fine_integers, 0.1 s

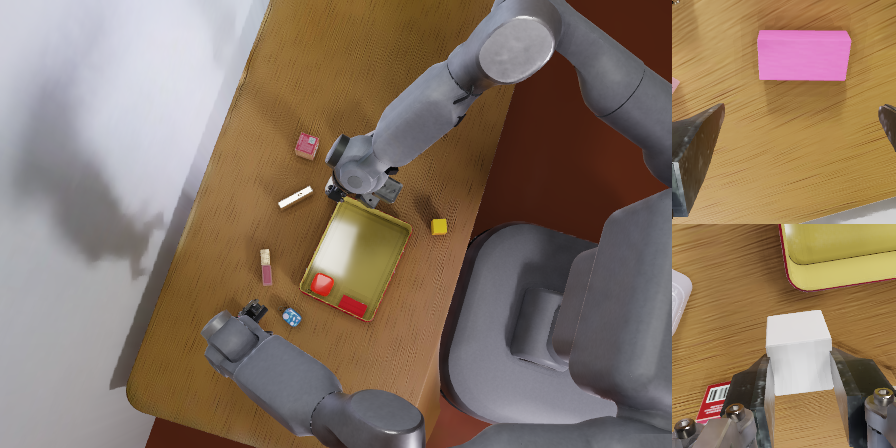R 541 -113 106, 19 -5 -98, 16 99 -2, 30. L 647 228 82, 17 -9 -98, 46 89 -1, 78. Camera 445 180 1448, 5 -16 -99, -95 -31 0
54067,-11343,10561,2294,29400,-467,2975,64740,22800,8152,7004,28685,-770,7794

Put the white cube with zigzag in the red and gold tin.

53047,-3771,10145,2213,29455,-242,1932,64833,22925,8170,7035,28654,-719,7822
